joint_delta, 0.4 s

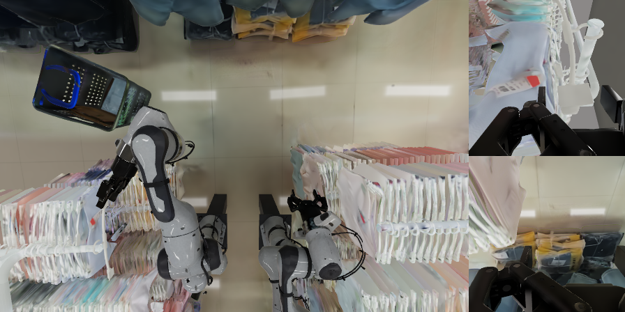R joints -5 -62 -6 -161 0 126 -11, 350 -252 995, 47 2 -88, -1 100 2, 87. L joints -19 19 28 -81 73 41 -14, 378 447 1242, -86 51 2, 1 -2 100, 61. Camera 624 6 1901, -14 4 -99, 0 -100 -4

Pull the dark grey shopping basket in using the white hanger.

R500500500500500500500501 L499482501480503503494461
